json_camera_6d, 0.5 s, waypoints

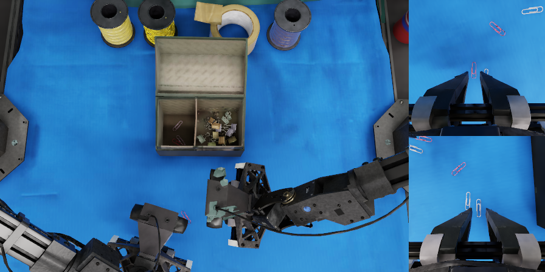R 41 138 731, -49 15 86, 11 -97 22, 16. L -95 217 710, 6 -7 100, 95 31 -4, 16. Camera 781, 2 -23 -97
{"right": {"position": [0.041, 0.138, 0.731], "rotation": [-0.865, -0.201, -0.460, 0.106, -0.969, 0.224], "gripper": 0.016}, "left": {"position": [-0.095, 0.217, 0.710], "rotation": [0.301, -0.950, -0.082, 0.952, 0.305, -0.039], "gripper": 0.016}}

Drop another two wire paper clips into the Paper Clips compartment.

{"right": {"position": [0.044, 0.144, 0.754], "rotation": [-0.878, -0.197, -0.436, 0.106, -0.969, 0.225], "gripper": 0.017}, "left": {"position": [-0.097, 0.223, 0.733], "rotation": [0.321, -0.944, -0.076, 0.946, 0.323, -0.016], "gripper": 0.016}}
